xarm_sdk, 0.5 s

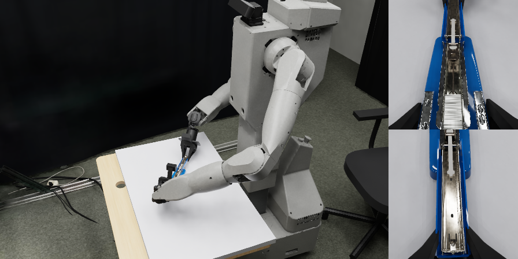R 372 -56 17, 46 61 -64, 80 -60 1, 23. L 477 86 13, -52 -72 -46, -81 59 0, 58. Camera 900 1493 1311, -29 -77 -56, -94 35 0
right.set_servo_cartesian([372.2, -56.5, 17.1, 179.5, -50.1, 53.4])
right.set_gripper_position(221)
left.set_servo_cartesian([477.1, 86.4, 12.6, -179.5, -62.8, -126.3])
left.set_gripper_position(550)

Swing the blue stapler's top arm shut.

right.set_servo_cartesian([375.9, -52.1, 61.4, 180.1, -51.5, 53.3])
right.set_gripper_position(207)
left.set_servo_cartesian([477.2, 87.2, 9.6, -179.6, -62.8, -126.5])
left.set_gripper_position(169)
